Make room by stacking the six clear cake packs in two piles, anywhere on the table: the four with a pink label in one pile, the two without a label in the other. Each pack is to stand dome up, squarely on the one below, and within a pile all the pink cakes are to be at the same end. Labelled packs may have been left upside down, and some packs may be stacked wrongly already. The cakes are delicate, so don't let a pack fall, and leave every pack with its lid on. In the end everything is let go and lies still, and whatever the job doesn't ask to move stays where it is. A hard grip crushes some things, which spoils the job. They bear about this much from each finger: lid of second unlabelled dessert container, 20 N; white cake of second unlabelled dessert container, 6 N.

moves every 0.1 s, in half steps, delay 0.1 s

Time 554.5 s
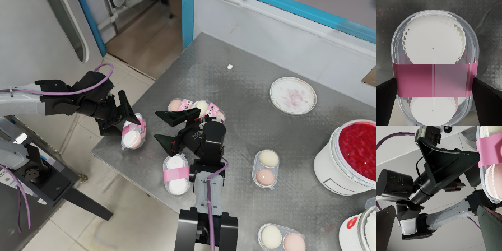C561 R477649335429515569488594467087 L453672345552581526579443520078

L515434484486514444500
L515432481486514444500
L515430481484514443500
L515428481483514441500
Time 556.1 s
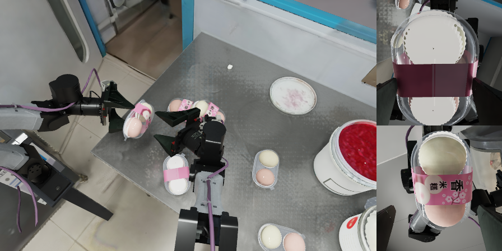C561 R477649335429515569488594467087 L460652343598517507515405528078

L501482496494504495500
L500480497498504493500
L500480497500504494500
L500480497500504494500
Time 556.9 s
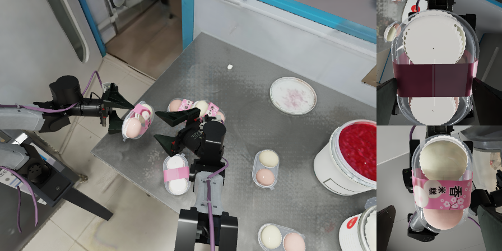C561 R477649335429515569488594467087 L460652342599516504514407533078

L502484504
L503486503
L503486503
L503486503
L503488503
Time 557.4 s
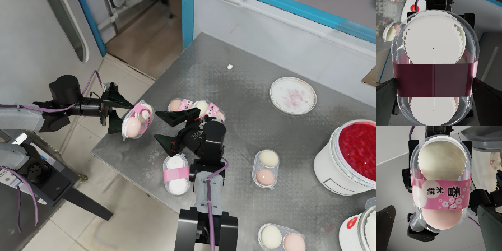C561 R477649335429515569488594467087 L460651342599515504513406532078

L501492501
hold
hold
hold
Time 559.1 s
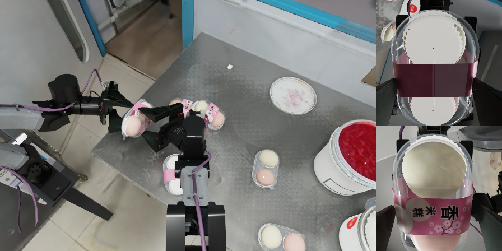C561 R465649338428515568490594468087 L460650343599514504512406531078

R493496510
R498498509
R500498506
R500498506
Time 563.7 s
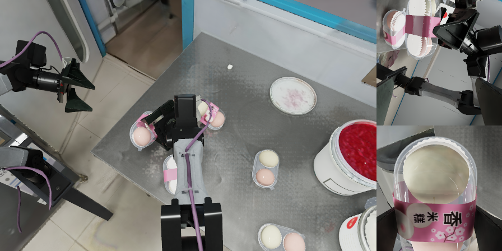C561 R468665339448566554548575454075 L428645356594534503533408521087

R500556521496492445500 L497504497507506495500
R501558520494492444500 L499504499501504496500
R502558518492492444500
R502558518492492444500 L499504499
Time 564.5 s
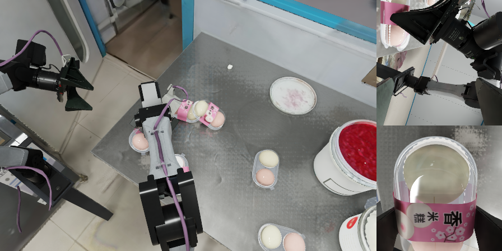C561 R464681343485590542583534456075 L428645356595532502531406514087

R509556514492494444500 L500504497
R515542511494496456500 L499504499
R517538508495498463500 L499504499
R519534506497498468500 L500504497
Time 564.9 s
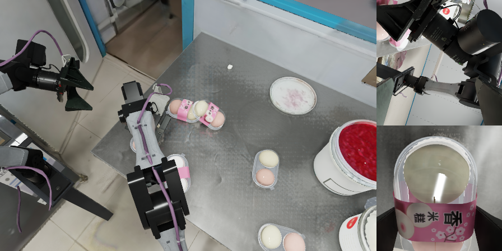C561 R462688345504593537590512459075 L428645356595532502531406514087

R514530505499498472500 L500504497
R511534499498498479500 L500504497
R511534497496500486500 L500504497
R511532497497500489500 L500504497
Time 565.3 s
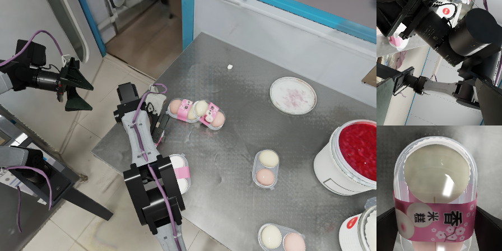C561 R463691346513592537592503460075 L428645356595532502531406515087

R508534497497500492500
R508538494495500490500
R510542492495500490500
R511542488494500492500
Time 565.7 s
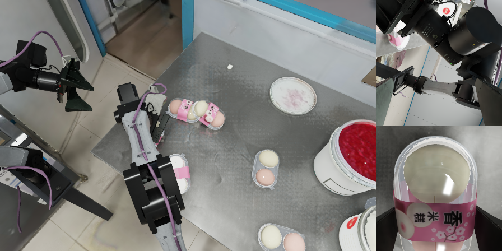C561 R463692347513591538592503460074 L428645355595532502531406515087

R511538485492500490500
R512536481491500489500
R512536481492500490500
R510534482491500492500
R512536481491500492500
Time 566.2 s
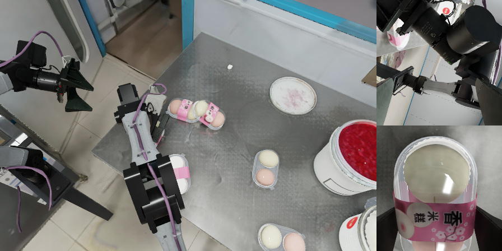C561 R463693347513591539592504460074 L428645355595532502531406515087

R509528484493500493500
R506520487494500495500
R503510494
R503504497
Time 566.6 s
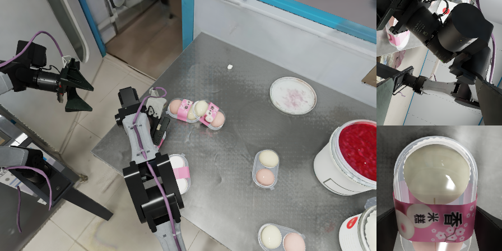C561 R464696346516592536592500460074 L428645355595532502531406516087

R503504497
R501504499
R501504499
hold
R501504499
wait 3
R500502500500500500514
R500502500500500500514
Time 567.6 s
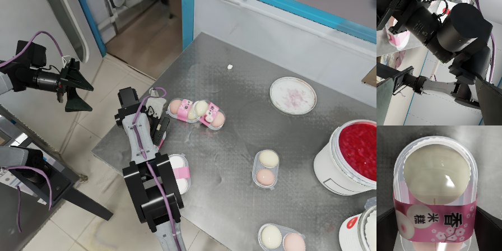C561 R464696345516592536592499460076 L428645355595532502531406515087

R500502500499500499509
R500496503
R499490504
R498490509
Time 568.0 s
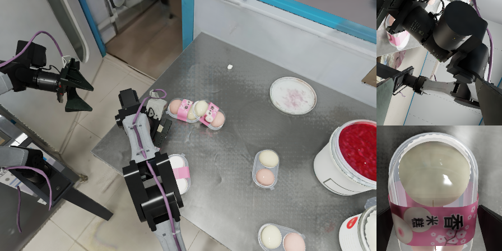C561 R465698344517592534592498460087 L428645355595532502531406515087

R496490507
R497490506
R497490506
R497490506
R498484509
R496480510
R495476509
R497480503
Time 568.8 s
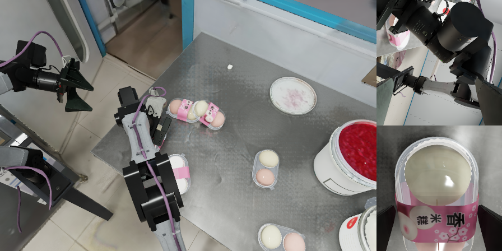C561 R464695346517592536592498460087 L428645355595532502531406515087

R499478501
R499474499
R499458499
R497446500
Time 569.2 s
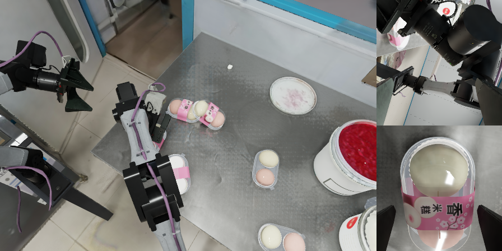C561 R464691346517592535592498460087 L428645355595532502531406515087

R513444482501488501500
R528448463503476503500
R529458456500476503500
R536450446502472504500
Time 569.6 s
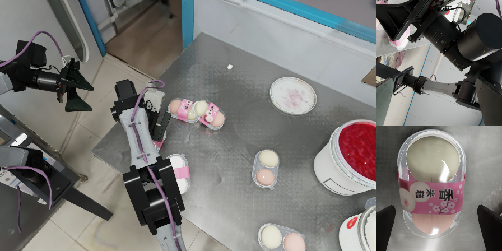C561 R466686343517592535594496466087 L428645355595532502531406515087

R544456443505470507500
R553468427499466504500
R556472424497464506500
R551478422497462506500
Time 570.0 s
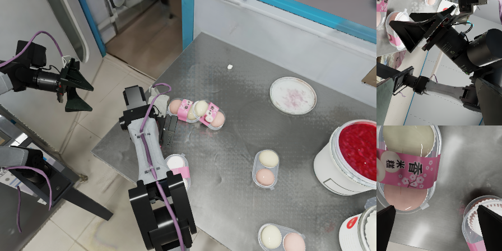C561 R474681334512592538598496479087 L428645355595532502531406515087

R549482423499462507500
R543482426499462507500
R536484433499464507500
R530486443499468507500
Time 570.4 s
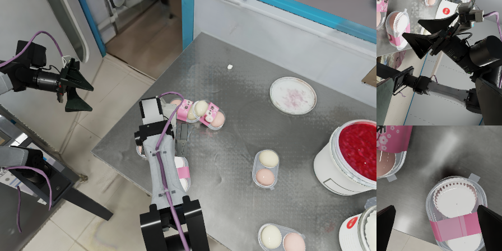C561 R483679323505592539600496495087 L428645355595532502531406515087

R522490452499472507500
R514494461500478508500
R510494466502482507500
R507492469500486508500
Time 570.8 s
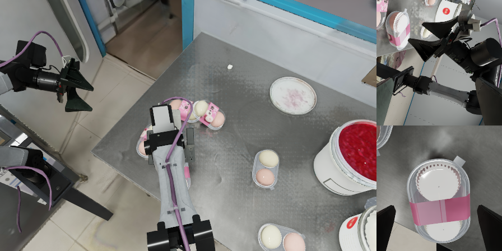C561 R488678317501592538600496507087 L428645355595532502531406515087

R507492471500488508500
R509492473500488508500
R508494470500490508500
R506494470500490508500
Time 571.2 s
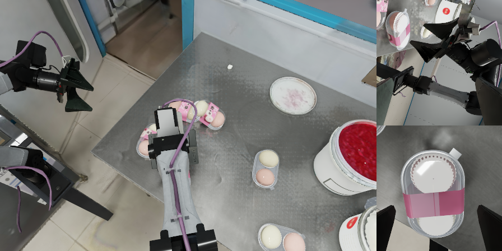C561 R490678315499592538599496512087 L428645355595532502531406515087

R503494473500490508500
R500494479500492508500
R498496482500496508500
R496498483500498508500
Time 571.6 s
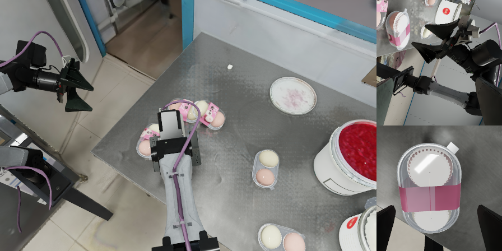C561 R491677313498592539599496515087 L428645355595532502531406515087

R495498482500498508500
R496498483500498508500
R495496485500498508500
R495496490502498507500
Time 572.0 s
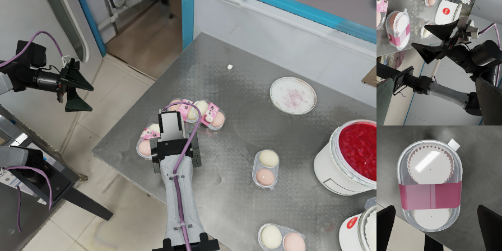C561 R491677312497592538599497515087 L428645355595532502531406515087

R495498493
R498502496
hold
hold
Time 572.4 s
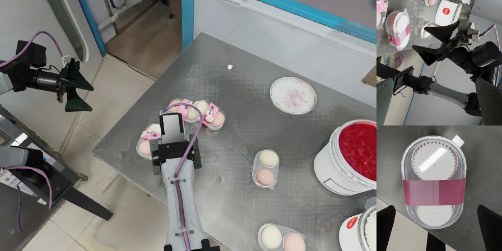C561 R491677311494592539599500516087 L428645355595532502531406515087

hold
hold
R497516500 L516490488493508502500
R494534500 L533482476487514502500
R494544495 L551468465482520502500
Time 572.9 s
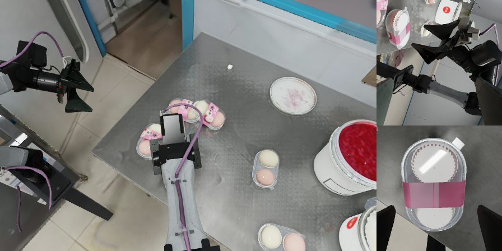C561 R491678311494591540599500516087 L429646354595533499532407517087

R493546493 L562456464480522504500
R493540493494502497500 L557458470479520505500
R494538495494502497500 L558458472476520505500
R496538496493502499500 L561458469475520507500
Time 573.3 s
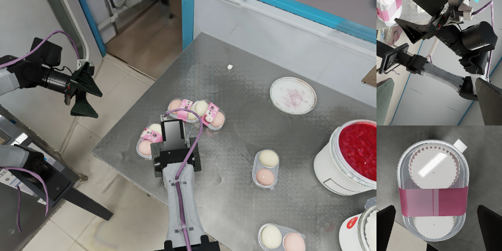C561 R491682311493591542599500516087 L438641346593533483537409521087

R494538495491502498500 L559458470476520505500
R494538495491502498500 L562456467476520505500
R494540495491502498500 L565456464473520506500
R494538495491502498500 L561456466475520504500
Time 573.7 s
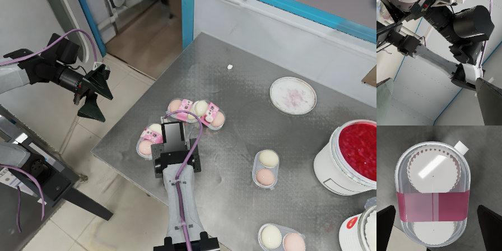C561 R491685312493591542599500516087 L447636339588533467543413526087

R495536493491502498500 L558456469475518504500
R495532493493502499500 L554456473479518502500
R495530493493502499500 L551458473480518501500
R495528493491502498500 L543462479482514499500
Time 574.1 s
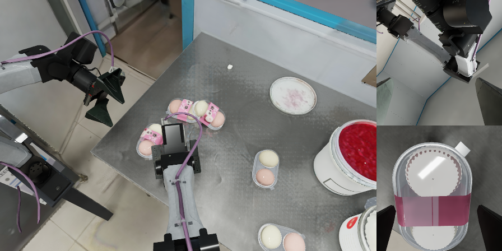C561 R491687311493591542599500516087 L456632333583532454549418530087

R494526495491502498500 L530468484484510499500
R494526495491502498500 L526470489487510499500
R494524495493502499500 L525470490490510499500
R494522495493502499500 L525474490491510498500
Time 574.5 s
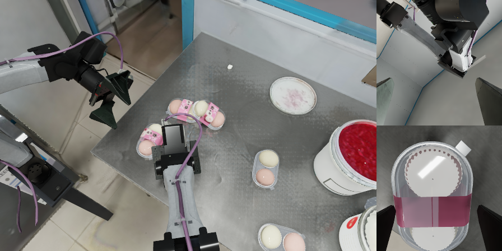C561 R491688311493591541599500516087 L460629330580530447552421533087

R494522495493502499500 L522476490491508498500
R496518496493502499500 L522478490491508498500
R497510497 L524476492491508498500
L522476493493508496500
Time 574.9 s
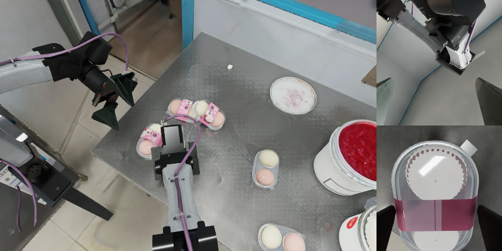C561 R490690311493592539599500516087 L462628328577529444554423534087

L518478498496506496500
L514480499496504496500
L511482502
L510484501
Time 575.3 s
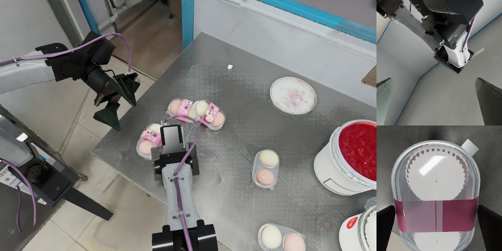C561 R490690310494592538599500515087 L463627327577528442554424535087

L510486501
L510486501
L508488500
R500498503 L506492500
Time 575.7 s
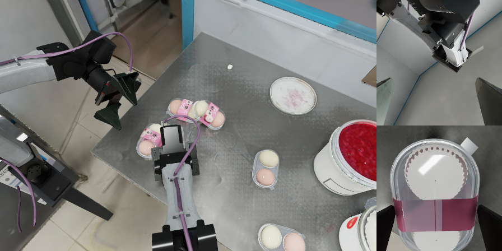C561 R490691310494592538599500515087 L464626327576527441554423535087

R500498503 L503496500
R500498503
hold
R500498503
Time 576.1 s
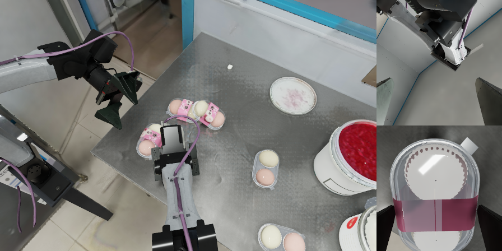C561 R490691310494592538599500515087 L464625327576526441554423535087

R500498503
R500498503503498500495
R500498503503500500495
R500498503501500499490
R500498503501500499490
R500498503501500499490
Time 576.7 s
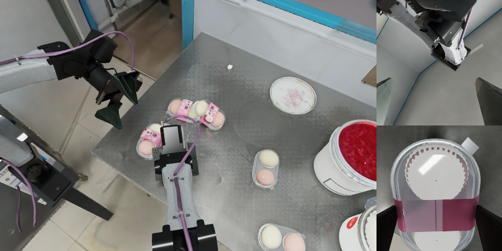C561 R490691310494592538599500515082 L465625327576526441554423535087

R500498503501500501490
R500498503501500501495
R500498503500500500495
R501498501500500500495
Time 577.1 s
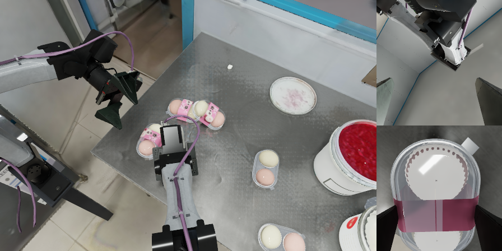C561 R490691310494592538599500515079 L465625327576526441554423535087

R500498503500500500505
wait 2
R499494504
R500488506
R499478504
R499470504
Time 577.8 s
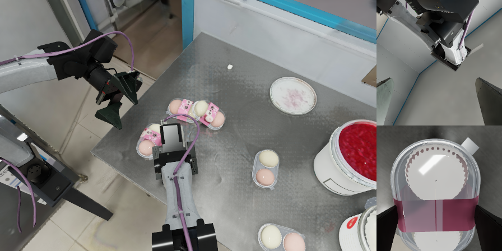C561 R490690311494592538599500515079 L465625327576526441554423535087

R500460503508496500500
R499450504517492499500
R499436501530482497500
R497424500542476498500
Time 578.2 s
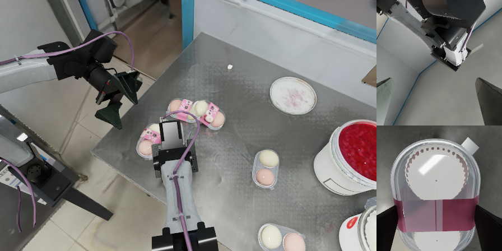C561 R490685312494591541599499517079 L465625327576526441554423535087

R497428492545472495500
R495442482541470494500
R491450481538468494500
R488450481538466494500
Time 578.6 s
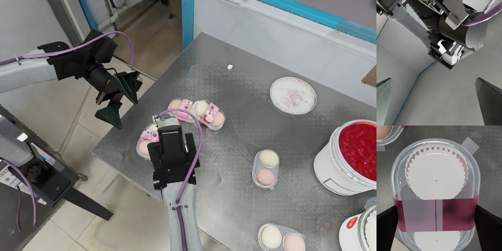C561 R491674314491578562596491526079 L465625327576526441554423535087

R483448480539464495500
R481446480541464494500
R481448480541464494500
R479450481541464494500
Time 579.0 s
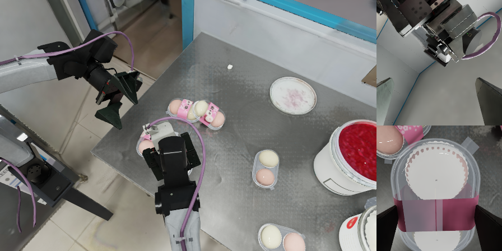C561 R490664314483561577591480536079 L465625327576526441554423535087

R478454480541464494500
R476454479539464492500
R476456479539464492500
R478454480541466494500
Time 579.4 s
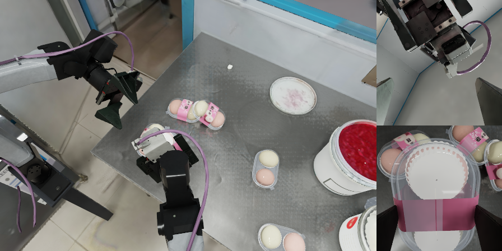C561 R487655314471541586584468544079 L465625327576526441554423535087

R476456479541466494500
R475456477541466494500
R472458474541464491500
R469460475541464491500
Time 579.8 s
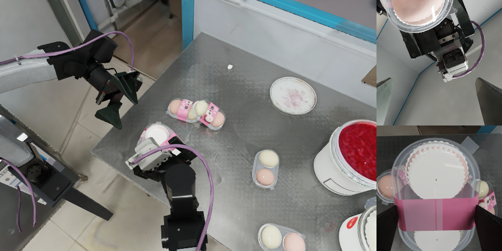C561 R484645314459520589577455545079 L465625327576526441554423535087

R468462473541464491500
R468462473539464492500
R466466472539466492500
R465466471539466492500
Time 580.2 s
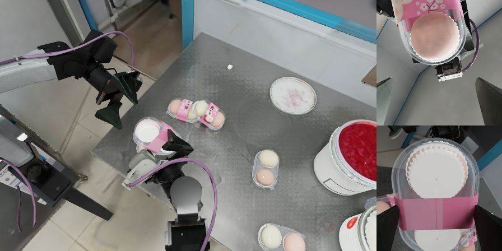C561 R481635314446499584568441543078 L465625327576526441554423535087

R463476472538466491500
R463486475533466490500
R463496475528468490500
R463500475525472490500
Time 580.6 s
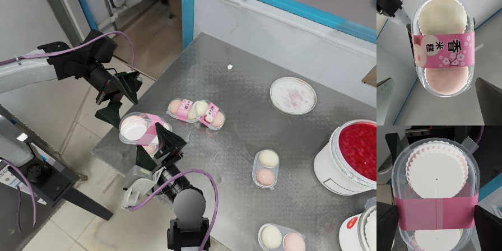C561 R475625312433479572560428535078 L465625327576526441554423535087

R473512479514480494500
R485524484503488494500
R492528488496494496500
R497522489
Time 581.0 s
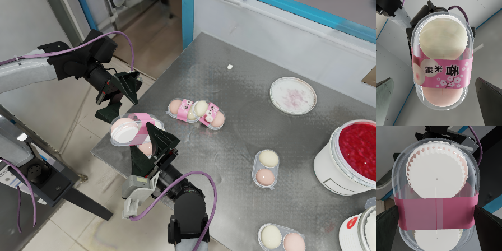C561 R472623311427474563555423532078 L465625327576526441554423535087

R500520492
R500520492
R498514493
R500504494
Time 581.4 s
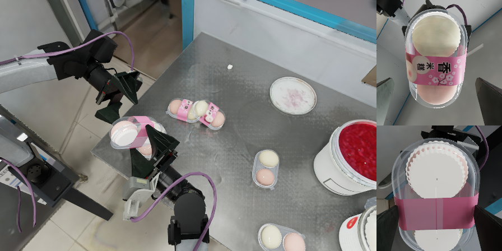C561 R471626310426475562554423535078 L465625327576526441554423535087

R501498496
R501496496
hold
hold
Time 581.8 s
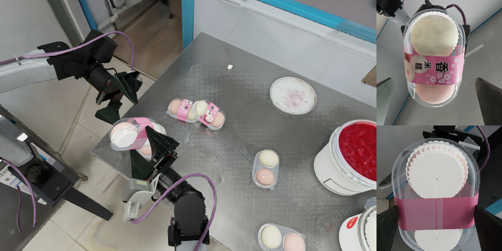C561 R471626310425475562554423534078 L465625327576526441554423535087

hold
hold
L506500484504500498500
L513502468
L515504457
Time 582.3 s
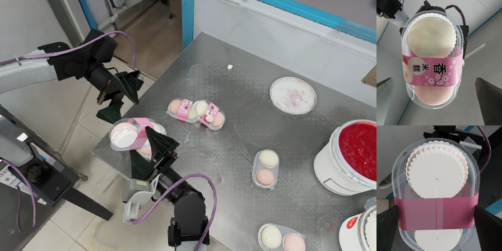C561 R471626309425475562554423534078 L466625327577526441551420532087

L508508456495498506500
L504506466493496507500
L501508472493496510500
L500508476495496509500
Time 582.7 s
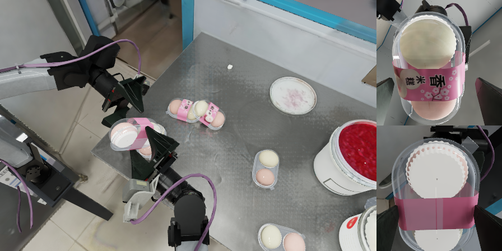C561 R471626309425475562554423534078 L470624321576525440550419531087

L498508479496496507500
L496508480496496504500
L496508480496496504500
L494508483497498506500
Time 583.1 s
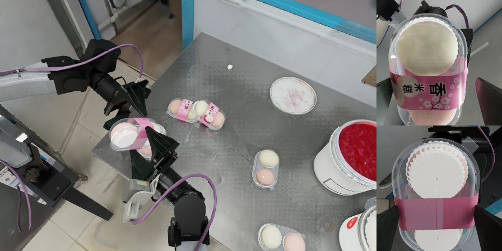C561 R472626309426475562554423534078 L472625318576525441551420532087

L494506483497498506500
L494506483
L494504486
L491504489
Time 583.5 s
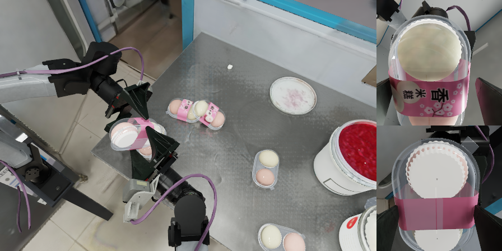C561 R472625309426475562554423534078 L473625316576526441552421532087

L488504492
L488504492
L488504492499498501495
L488504492499498501495
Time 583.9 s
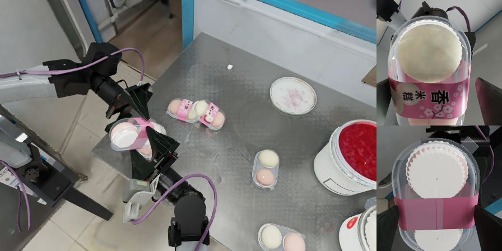C561 R472625309426475562554423534078 L473625316576526441552421533087

L490502493499498501490
L494502497499500501490
L497502500500500500490
L497502500500500500490
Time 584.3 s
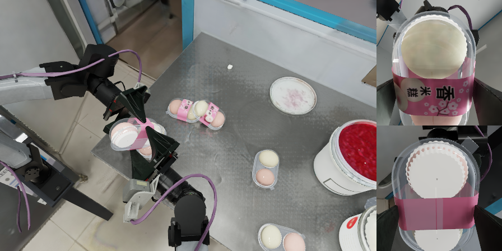C561 R472626309426475562554423534078 L472625315577526441552421533076

L497502500500500500490
L497502500500500500490
L499502501500500500495
L499500501500500500495
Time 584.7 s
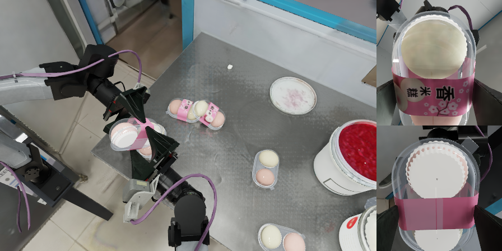C561 R472626309425475562554423534078 L471625315577526442552421533074

L497500500499502501495
L499500499500502500505
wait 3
R500500503500500500514
R500498503500500500510
